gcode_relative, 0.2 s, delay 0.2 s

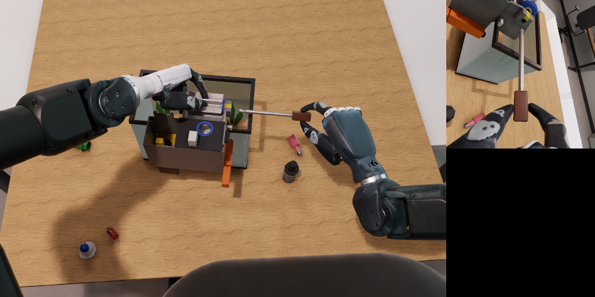R 507 -133 222, 63 55 -54, 69 -9 72, 15, tips 11 98 172, 12 135 181, -3 97 122, -22 100 124, -41 101 123. L 533 44 246, -11 -63 -77, 98 -19 1, 2, tips -10 104 172, -10 130 183, 4 98 123, 23 100 124, 41 103 123. Camera 109 34 886, 45 -2 -89, -5 -100 0

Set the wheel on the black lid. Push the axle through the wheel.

T1 G91 G1 X0.0 Y0.0 Z0.0 A0.0 B0.0 C0.0 S0.0
T2 G91 G1 X0.8 Y-0.3 Z-4.0 A0.0 B0.0 C0.0 S0.0
